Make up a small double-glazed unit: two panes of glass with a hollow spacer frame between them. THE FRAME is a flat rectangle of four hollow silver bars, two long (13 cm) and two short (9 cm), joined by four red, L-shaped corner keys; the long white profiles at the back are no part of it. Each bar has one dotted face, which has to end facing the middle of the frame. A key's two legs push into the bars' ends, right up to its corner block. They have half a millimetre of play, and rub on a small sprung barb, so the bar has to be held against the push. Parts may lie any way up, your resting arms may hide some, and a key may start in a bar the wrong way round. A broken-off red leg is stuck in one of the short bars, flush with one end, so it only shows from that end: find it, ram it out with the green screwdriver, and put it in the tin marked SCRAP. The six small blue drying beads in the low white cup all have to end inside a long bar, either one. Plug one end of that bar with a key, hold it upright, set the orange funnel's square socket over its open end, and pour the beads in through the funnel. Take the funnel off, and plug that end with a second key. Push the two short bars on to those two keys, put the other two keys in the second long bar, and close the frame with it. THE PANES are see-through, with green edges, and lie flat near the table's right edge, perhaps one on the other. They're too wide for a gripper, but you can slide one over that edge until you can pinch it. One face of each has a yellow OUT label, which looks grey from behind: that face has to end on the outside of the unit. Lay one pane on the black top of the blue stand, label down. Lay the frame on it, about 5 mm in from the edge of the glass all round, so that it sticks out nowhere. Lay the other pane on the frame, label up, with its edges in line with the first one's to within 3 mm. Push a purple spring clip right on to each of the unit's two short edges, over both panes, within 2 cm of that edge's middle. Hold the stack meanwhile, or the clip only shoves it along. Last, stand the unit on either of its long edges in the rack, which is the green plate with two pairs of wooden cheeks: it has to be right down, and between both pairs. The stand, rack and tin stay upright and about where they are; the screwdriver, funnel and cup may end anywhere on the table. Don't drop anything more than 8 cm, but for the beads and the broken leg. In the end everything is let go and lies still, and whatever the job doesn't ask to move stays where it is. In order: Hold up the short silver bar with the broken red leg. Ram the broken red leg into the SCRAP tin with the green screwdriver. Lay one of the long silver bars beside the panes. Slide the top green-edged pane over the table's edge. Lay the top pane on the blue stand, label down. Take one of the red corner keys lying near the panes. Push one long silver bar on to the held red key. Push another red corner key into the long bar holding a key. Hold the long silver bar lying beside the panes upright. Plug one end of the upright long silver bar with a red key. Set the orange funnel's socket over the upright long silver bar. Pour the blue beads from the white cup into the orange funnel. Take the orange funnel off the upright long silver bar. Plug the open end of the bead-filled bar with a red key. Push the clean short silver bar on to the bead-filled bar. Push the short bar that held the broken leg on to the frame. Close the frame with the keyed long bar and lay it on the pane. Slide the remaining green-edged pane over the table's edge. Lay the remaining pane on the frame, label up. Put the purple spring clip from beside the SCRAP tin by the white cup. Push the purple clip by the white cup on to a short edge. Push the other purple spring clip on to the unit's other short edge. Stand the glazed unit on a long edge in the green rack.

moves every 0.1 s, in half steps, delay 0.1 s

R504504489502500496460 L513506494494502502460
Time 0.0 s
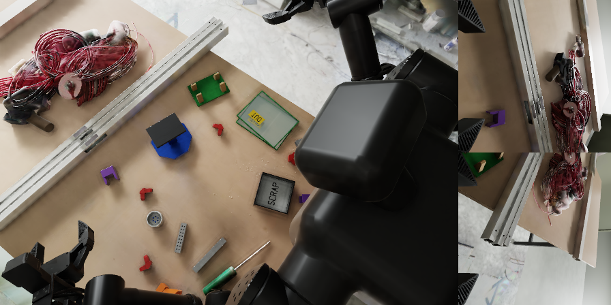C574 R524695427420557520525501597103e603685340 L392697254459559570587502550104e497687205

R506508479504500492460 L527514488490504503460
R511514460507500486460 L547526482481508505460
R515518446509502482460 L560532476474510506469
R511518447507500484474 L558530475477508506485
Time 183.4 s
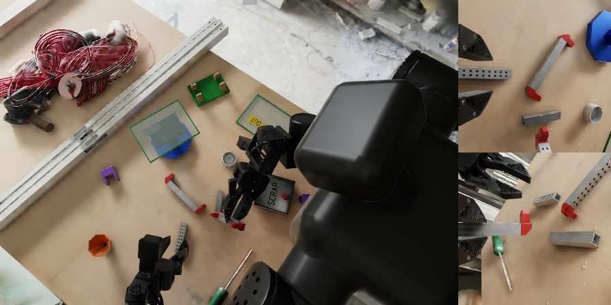C574 R501709260463556426589544489018e606687333 L463727246515585550598492483041e476607162

R506504492504496499490 L502510496
R506504492504496499490 L504508499500502503500
R508504494504496499490 L502508499501500504500
R505502493504496499490 L500510497501500504500
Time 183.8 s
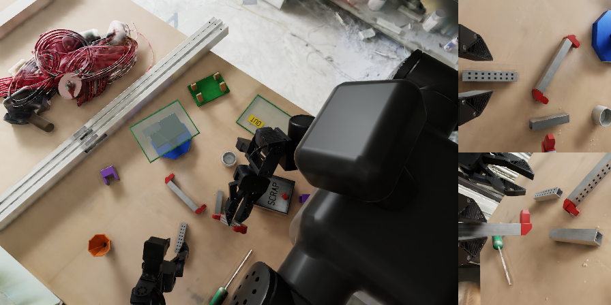C574 R502710259466558426590543493018e605687333 L462729244512586550598497482041e475607162

R506502492503496497490 L502510496498502504500
R505502493 L500508497
R503502495 L503502503
R502502499 L501500504
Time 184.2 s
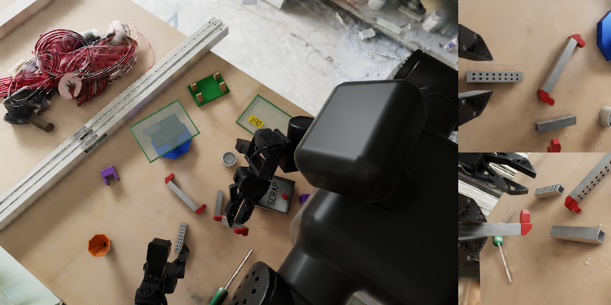C574 R503710257468560427590543496018e603687333 L462732243509587549598500482041e475608162

L501498504
L501498504
L501498504
L501498504
L501498504
L501498504
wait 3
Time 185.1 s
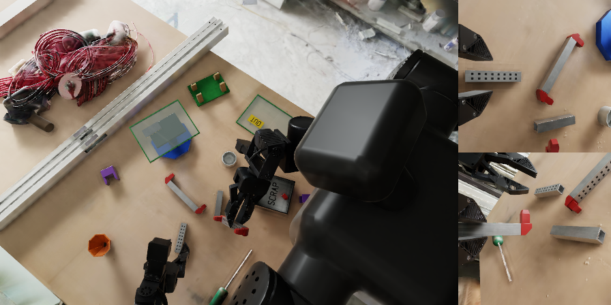C574 R503710257468560427590543496018e603687333 L462732243510587549598500481041e475608162

hold
L501508507
L503516513
L505528519
L505536522
L507532520
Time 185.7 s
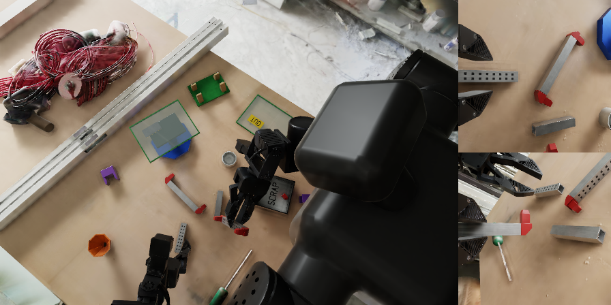C574 R503710257468560427590543496018e603687333 L463735246510587549598500482041e474612162

L504526517
L502516509
L501510504
L499506498501500502460
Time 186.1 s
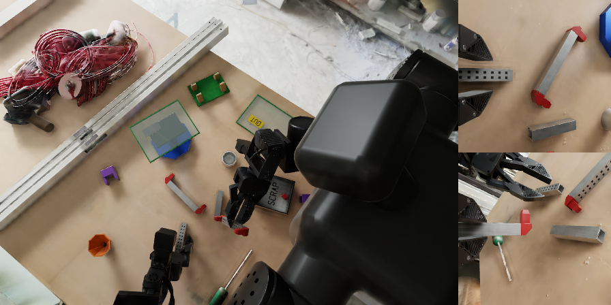C574 R503710257468560427590543496018e603687333 L464740249510587549598499481041e472618163

L499504498501500502460
L501502494500500500467
L499502496498500501482
L499502496498500501482
